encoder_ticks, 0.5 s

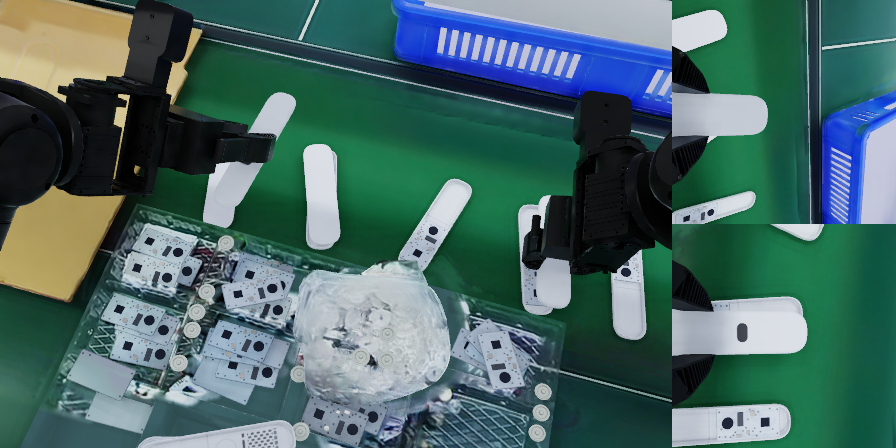R joints -86 -13 98 -43 -131 55 -38, 605 -107 23, 25 3 -97, 13 -99 0, 36. L joints -35 33 -7 -94 55 76 3, 609 260 109, 64 -35 -68, -26 -94 23, 36. Camera 145 22 762, 50 15 -85, 29 -96 0
1074,1898,3166,1564,560,2669,1616,36,1645,2429,1970,974,2678,2912,2088,36

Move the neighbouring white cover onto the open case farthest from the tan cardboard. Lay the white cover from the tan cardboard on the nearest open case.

1060,1878,3167,1536,583,2680,1642,26,1594,2336,1942,1024,2744,2939,2259,25
